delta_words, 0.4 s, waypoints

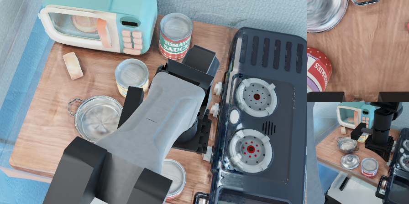R 95 710 200, 7 100 -4, 22 2 98, 9. Camera 747, 0 92 38, 100 0 0

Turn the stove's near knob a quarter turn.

R down 5 near 8 tipaway 0 open 1
